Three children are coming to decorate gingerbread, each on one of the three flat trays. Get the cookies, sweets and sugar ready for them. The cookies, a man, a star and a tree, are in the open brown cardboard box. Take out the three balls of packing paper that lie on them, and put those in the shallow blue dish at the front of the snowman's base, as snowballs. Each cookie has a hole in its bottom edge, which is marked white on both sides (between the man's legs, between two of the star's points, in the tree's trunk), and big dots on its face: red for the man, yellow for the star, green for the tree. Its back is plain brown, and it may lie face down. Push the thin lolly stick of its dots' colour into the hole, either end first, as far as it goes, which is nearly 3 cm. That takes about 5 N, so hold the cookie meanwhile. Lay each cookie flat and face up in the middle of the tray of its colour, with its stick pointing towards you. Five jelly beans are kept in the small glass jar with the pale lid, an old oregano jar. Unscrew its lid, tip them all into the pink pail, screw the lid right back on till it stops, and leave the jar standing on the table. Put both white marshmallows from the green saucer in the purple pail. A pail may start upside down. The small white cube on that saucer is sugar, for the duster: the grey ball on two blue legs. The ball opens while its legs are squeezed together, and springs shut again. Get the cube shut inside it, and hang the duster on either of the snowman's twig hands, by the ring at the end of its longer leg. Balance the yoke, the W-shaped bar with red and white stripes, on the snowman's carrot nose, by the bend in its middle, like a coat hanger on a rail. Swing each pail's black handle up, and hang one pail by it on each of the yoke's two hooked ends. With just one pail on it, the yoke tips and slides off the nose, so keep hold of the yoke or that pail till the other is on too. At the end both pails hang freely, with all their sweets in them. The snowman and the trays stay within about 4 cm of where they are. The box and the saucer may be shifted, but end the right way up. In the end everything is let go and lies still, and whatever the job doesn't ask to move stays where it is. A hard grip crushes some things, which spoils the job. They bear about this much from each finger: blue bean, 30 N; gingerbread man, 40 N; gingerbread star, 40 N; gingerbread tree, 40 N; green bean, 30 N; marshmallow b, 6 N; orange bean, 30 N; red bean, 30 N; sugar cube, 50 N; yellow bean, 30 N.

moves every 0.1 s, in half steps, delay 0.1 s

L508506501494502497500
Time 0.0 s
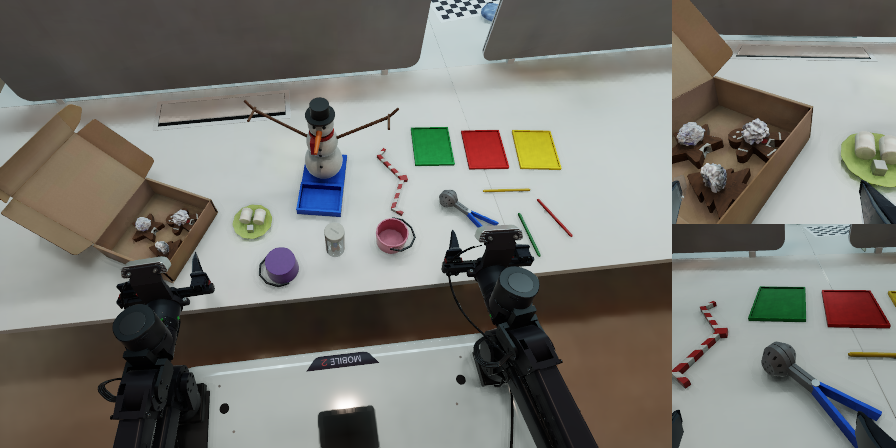C561 R567677344493522597600501507088 L416671327485520597599499515088

L516510500489504495500
L532520500477506491485
L544524501469506486485
L548532502464506483481
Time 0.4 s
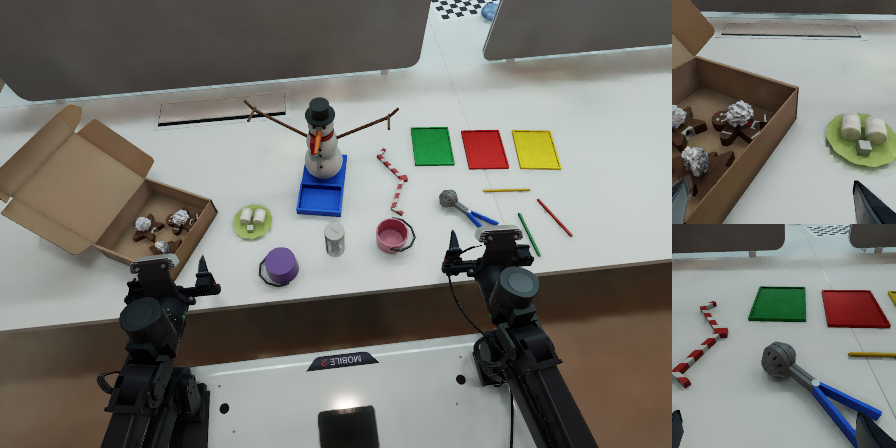C561 R567677344493522597600501507088 L421674327490532594599497511078

L546532500464506483488
L548530500464506483483
L550530500464508483488
L550530500466508484483
